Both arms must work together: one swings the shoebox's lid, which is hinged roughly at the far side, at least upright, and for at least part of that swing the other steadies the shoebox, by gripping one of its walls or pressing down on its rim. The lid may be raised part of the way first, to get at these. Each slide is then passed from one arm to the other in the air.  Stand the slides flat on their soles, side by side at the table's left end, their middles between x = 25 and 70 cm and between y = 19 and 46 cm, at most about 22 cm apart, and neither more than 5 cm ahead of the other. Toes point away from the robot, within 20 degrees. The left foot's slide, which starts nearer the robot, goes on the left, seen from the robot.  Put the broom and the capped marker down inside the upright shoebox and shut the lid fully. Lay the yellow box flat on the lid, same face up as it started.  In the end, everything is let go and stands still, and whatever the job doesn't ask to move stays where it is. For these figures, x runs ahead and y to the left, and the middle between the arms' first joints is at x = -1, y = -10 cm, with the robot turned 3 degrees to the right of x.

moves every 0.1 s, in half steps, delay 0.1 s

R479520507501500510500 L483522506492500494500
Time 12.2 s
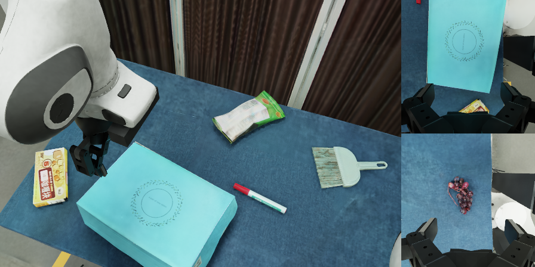C558 R579644270499600496461496408085e533556165 L464641322501600499461500408085e417557213

R459540515502498518500 L464546511483500487500
R457542515503498520500 L462550511482502485500
R447558519502496525460 L456564514478502480460
R440568523504496528460 L456572514476504479460
R433576526504494535460 L454578514474504475460
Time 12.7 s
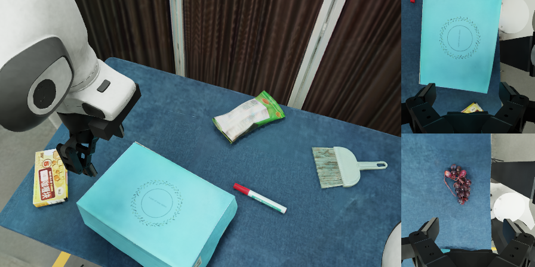C558 R572649273488599497462493408071e536555167 L456647324509599489460494408072e417555219

R428582525505494537460 L452578513474504473463
R426582524505494537460 L452576513475504471471
R428582524506494536460 L454572514477504470480
R427580522506492534460 L456564514479506469489
R426580520508492533469 L458558513480506469500
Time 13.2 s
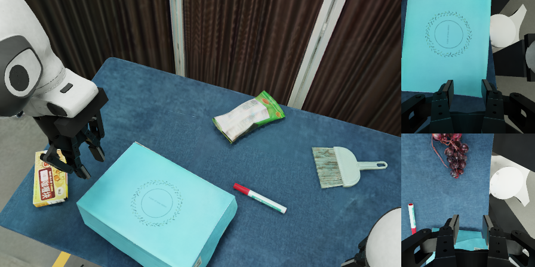C558 R558662277467594500467488406021e542552174 L447660324525593474457487411035e418551232

R426580520508492533478 L457556511480506469500
R425580516508492533488 L460552506482506466500
R426580513509492531500 L460548500482506466500
R427580511508492529500 L460544495483506464500
R428580506510494528500 L461540493485504463500
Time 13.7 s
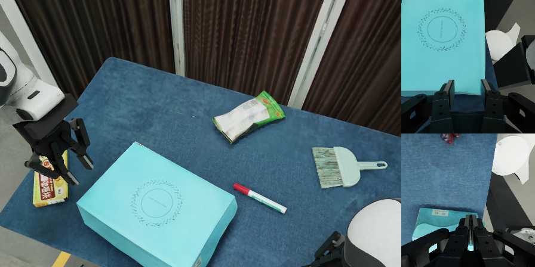C558 R545672279449586503473487405001e548550184 L440668324541585467453489413035e419550244

R427580505509494526499 L462538490485504463500
R429582502511494524499 L462538490487504462500
R429582498510494522499 L464536489489502464500
R430582495511494519499 L467534491490502465500
R430580493511494519499 L466534489492500467500
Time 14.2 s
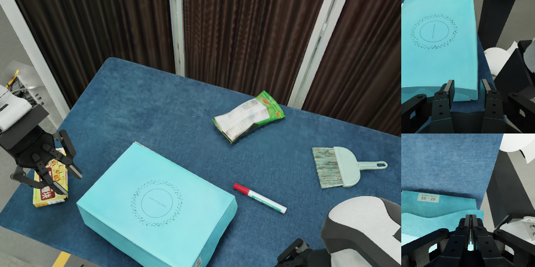C558 R529683280433574507478489403001e550549199 L433675322558572462450494413035e422550259

R430580489510494518499 L474528492492500471500
R430580487512494515499 L479524495494500477500
R427578486512494515499 L484518497495500480500
R445558488506494511499 L491510499497500484500
R447552489506494511499 L494504502496500489500
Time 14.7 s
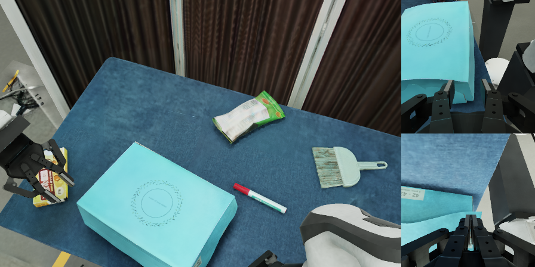C558 R516695278426566511480495402001e548551215 L429680320568562461450499413035e425553272

R449544495508496510499 L497500503497500492500
R448542497508498510499 L499498503498500494500
R451540494507498508499 L501498502498500494500
R457538494505496507499 L502498499498500494500
R469530496505496507499
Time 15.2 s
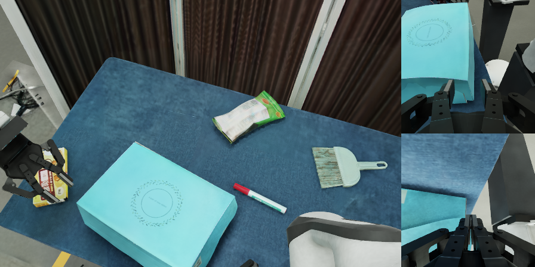C558 R507702276422561514481498402001e545554225 L428680320569560460450500413035e426554275

R474526499504498505499
R477522500504498505499
R476522498504498505499
R473522497502498506499
R473522497502498506499
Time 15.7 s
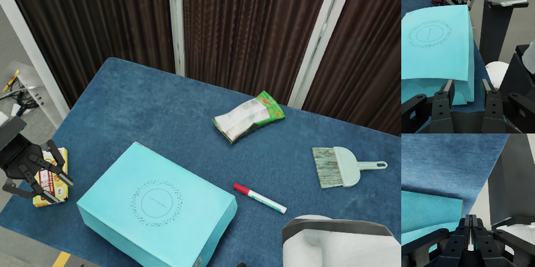C558 R505704276421560514482499402001e543555229 L428680320570559459450500413035e426554276

R475522496502498506499
R480520498
R485516499
R487514500
R489512500
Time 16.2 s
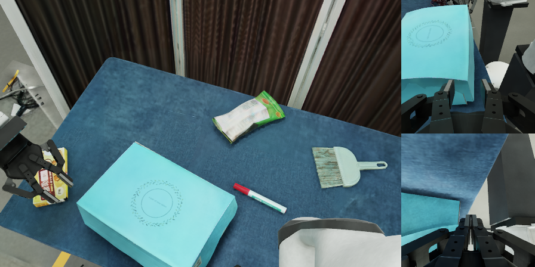C558 R502706275420558514482499402001e542557232 L428680320570559459450499413035e426554277

R489510500
R489510500
R491510499
R494508500
R498506501
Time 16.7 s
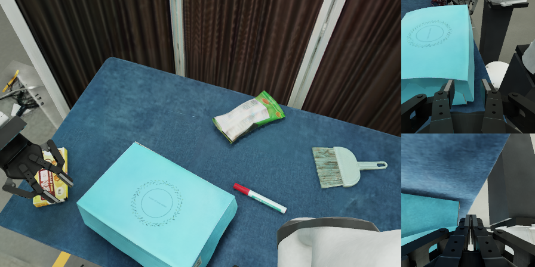C558 R501707275419557514482500402001e542558234 L428680320570559459450499413035e426554277

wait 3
R500496500
R500496500
R502496499
R502496499
R502496499
R502496499
R494510500
R488522502
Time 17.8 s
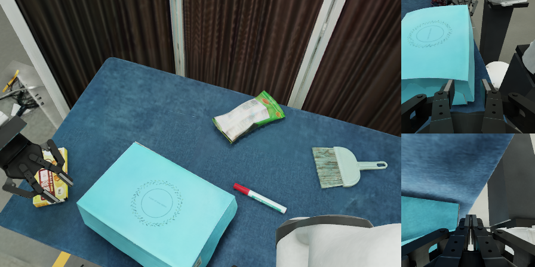C558 R501708275419557514483500402001e541558235 L428680320570559460450500413035e426554276

R479534501
R473542501
R467540503
R462534505
R460526508
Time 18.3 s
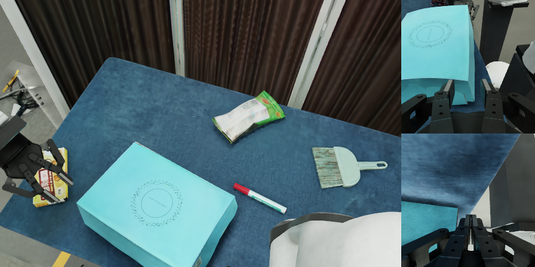C558 R497711276419557515482500402001e539560239 L428680320570559460450500413035e426554276

R460518508
R472514506
R486514503
R496514501
R499512503
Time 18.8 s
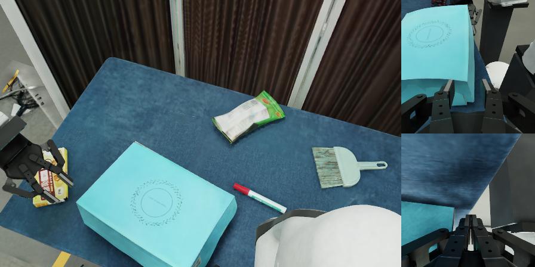C558 R492712276418556515482500402001e537562240 L428680320570559460450500413035e426554276

R497490499
R494468494
R492444490
R493422487
R495408487
R499400485
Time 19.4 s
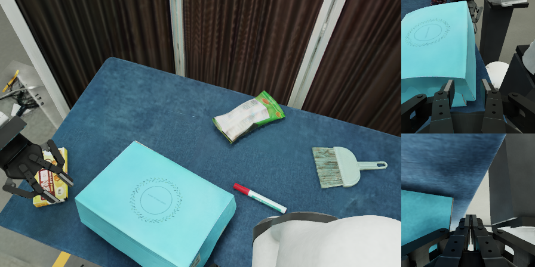C558 R490708276418556515483500402001e538559236 L428680320570559460450500413035e426554276

R504398488
R507398491
R511402494
R511404496
R514408497
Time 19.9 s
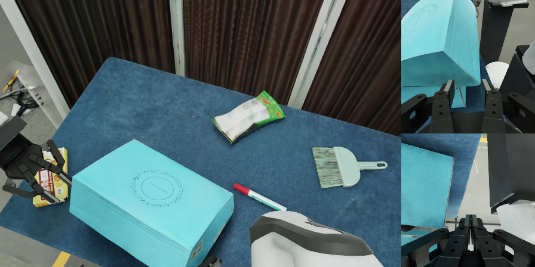C558 R490692277418555514483500401001e542551217 L428680320570559460450500413035e426554276

R516412498
R520414502
R525416504
R529420511498504494499
R533422514499504496499
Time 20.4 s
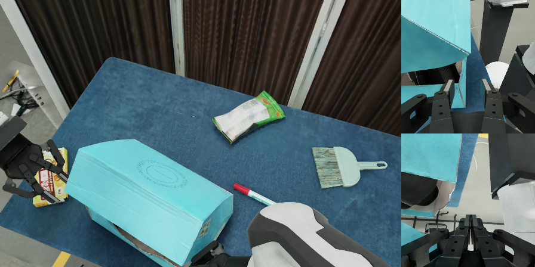C558 R490677280418556513484500401001e546549200 L428680320570559460450500413035e426554276

R535430515
R534434518
R527454511
R518470504
R514486497
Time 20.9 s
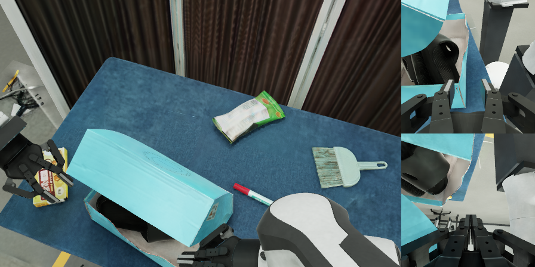C558 R494665284419557515483502401001e548549189 L428680320570559460450500413035e426554276

R511494494
R511494494
R511494494
R509494495
R508494497
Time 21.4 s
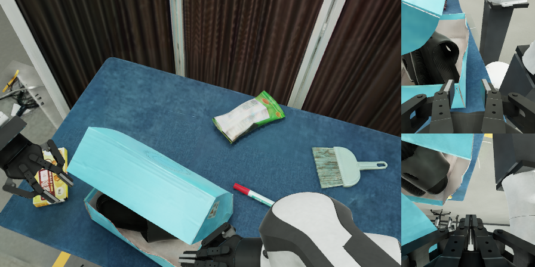C558 R495665283419557514483501401001e549549188 L428680320570559460450500413035e426554276

R503496497
R501500496
R501502496
R501504496
R501502496
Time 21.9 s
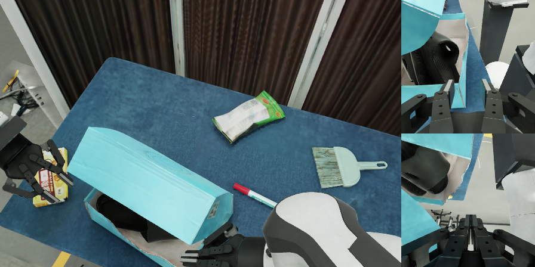C558 R495664283419557514482500402001e549549187 L428680320570559460450500413035e426554276

hold
hold
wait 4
L515516495
L530532489
L547546483
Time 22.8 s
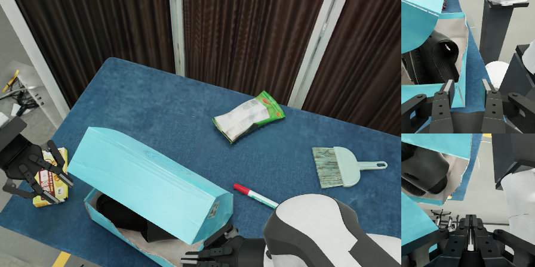C558 R495664283419557514483500402001e549549186 L428681319570559460450499413035e426554276

L560552479
L561550480
L555546482
L544540486
L535534492
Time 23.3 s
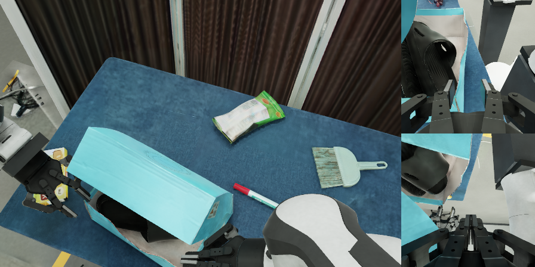C558 R495664283419557514483500402001e549549186 L438689314569560458450497414035e428554277

L530530494502500495500
L527530497504500494500
L519526500
L514522504
L508518506
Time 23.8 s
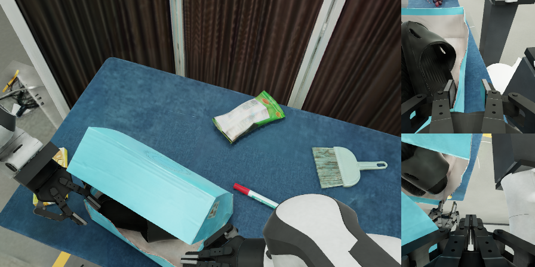C558 R495664283419557514483500402001e549549186 L441691312569559459450498414035e429554277

L507516508
L505516509503500497465
L505516509501500497465
L505514507501500497469
L502510506499502498478
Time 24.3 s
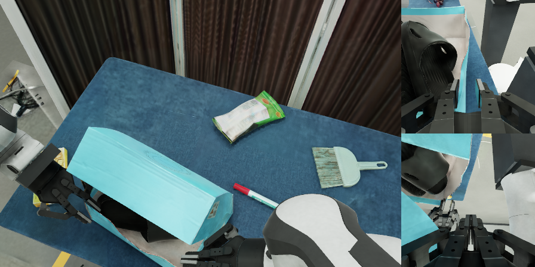C558 R495664283419557514483500402001e549549186 L442692312570559460450500413018e429555278

L500506506500502500487
L498502505500502500495
L497502503
L497502503
L497502503
L497502503
L497502503
L497502503
L497502503
R503484516 L497502503
R507468531 L497502503
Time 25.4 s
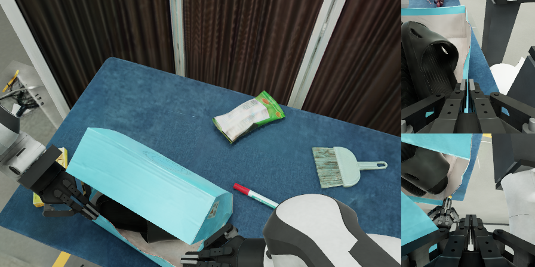C558 R495664283419557514483500402001e549549186 L443693312570559460450501413003e430555279

R512450547 L497502503
R514438559 L497502503
R520434561 L497502503
R520434561 L497502503
R521438560 L497502503
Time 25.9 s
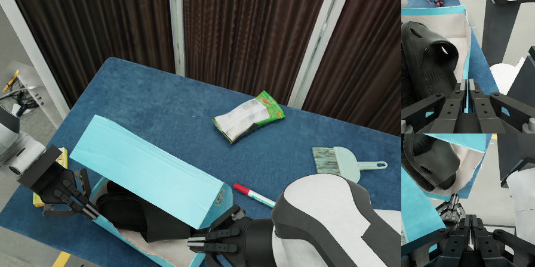C558 R499657290420558515483502401001e549549186 L443693312570559460450501413003e430555279

R520446557 L497502503
R516460545 L497502503
R515470541 L497502503
R511478536 L497502503
R508484533 L497502503
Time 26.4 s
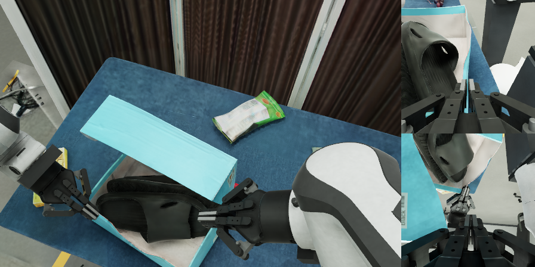C558 R503649297420557516483503402001e549549186 L443693312570559460450501414003e430555279

R507486531 L497502503
R506488530 L497502503
R506490528 L497502503
R507490527 L497502503
R507490527 L497502503
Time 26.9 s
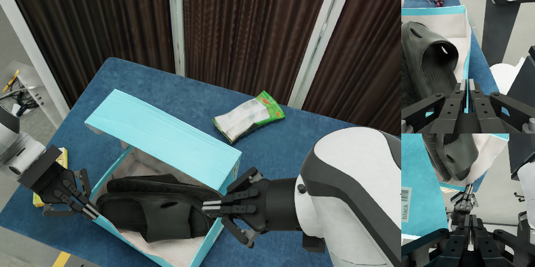C558 R504646301420557516483502402001e549549188 L443693312570559460450501414003e430555279

R507490527 L497502503
R505492526 L497502503
R503494520 L497502503
R502496516 L497502503
R500498513 L497502503
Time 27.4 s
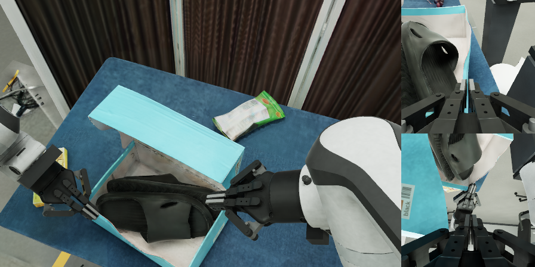C558 R506645303420557516483502402001e549549190 L443693312570559460450501414003e430555279

R498498511 L497502503
R498498511 L497502503
R500498511 L497502503
R501500508 L497502503
R499500504 L497502503
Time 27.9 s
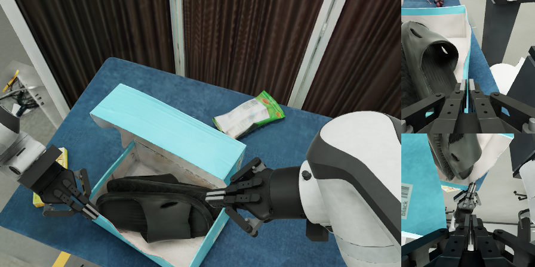C558 R506645304419557514483500402001e549549192 L443693312570559460450501414003e430555279

L497502503
L497502503
L497502503
L497502503
L497502503
L497502503
L497502503
L497502503
L497502503
L497502503
R513484478 L497502503499500503521
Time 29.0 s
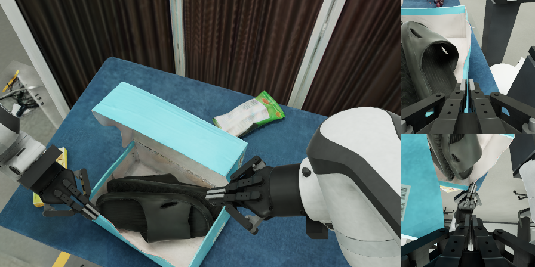C558 R506645305419557514483500402001e549549192 L443693312570559460450501414003e430555280

R526468459504498499499 L497502503499500503521
R531474449515494495499 L497502503498500501518
R531484442528488494499 L499498503498500501510
R517508447538484493499 L503472501
R509530452545478490499 L504448501
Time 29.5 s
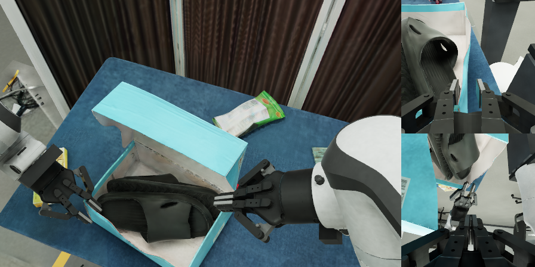C558 R509641299420558515488509401001e550549185 L442694313569559459449500414024e430556280

R500552464548476487499 L515434499493492505500
R495564474552478486499 L525422493488486508500
R486572486552478486499 L545428484479478514500
R480576490554478485499 L560436472474470518500
R476580493553478483499 L569460463473466520500
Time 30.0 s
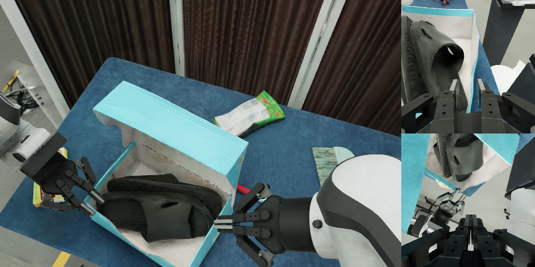C558 R508650294421558519505537407001e550550182 L446687315569561460458489410024e428553273

R476584498553480483499 L571482460474462522500
R475588500551480482499 L564498460476458521500
R477588502550480480499 L559506464478454521500
R477588502550478478499 L553510469477454519500
R478586504550478478499 L547510471477454519500
